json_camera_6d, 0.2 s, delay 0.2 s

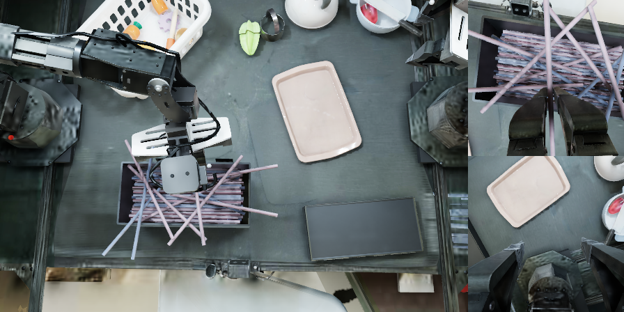R 289 -182 602, -31 10 95, 28 -94 19, 62. L -70 30 659, 9 63 77, -98 17 -3, 4. Camera 838, -3 -21 -98
{"right": {"position": [0.289, -0.182, 0.602], "rotation": [-0.908, -0.325, -0.265, 0.282, -0.941, 0.188], "gripper": 0.062}, "left": {"position": [-0.070, 0.030, 0.659], "rotation": [0.156, 0.756, -0.636, -0.984, 0.174, -0.034], "gripper": 0.004}}

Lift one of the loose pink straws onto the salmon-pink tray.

{"right": {"position": [0.289, -0.182, 0.602], "rotation": [-0.908, -0.326, -0.263, 0.283, -0.940, 0.188], "gripper": 0.062}, "left": {"position": [-0.068, 0.028, 0.648], "rotation": [0.148, 0.755, -0.639, -0.983, 0.181, -0.014], "gripper": 0.000}}
